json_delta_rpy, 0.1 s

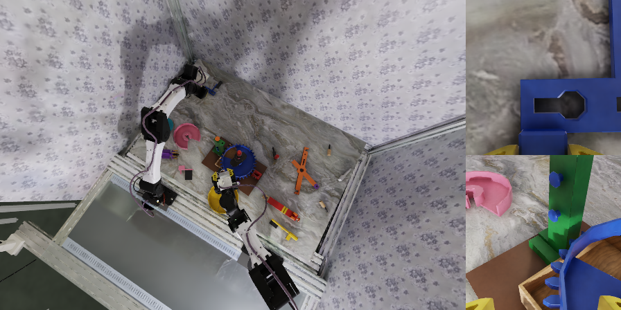R 235 52 120, 65 69 -33, 73 -69 0, 49. L 599 407 17, 50 -1 -87, -6 -100 -2, 21. Camera 168 -44 942, 20 11 -97, 50 -87 0

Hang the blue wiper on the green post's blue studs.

{"left": {"position": {"x": 0.0, "y": -0.7, "z": 6.2}, "rotation": {"roll": 0.1, "pitch": -0.1, "yaw": -0.1}, "grip": 0.00}}
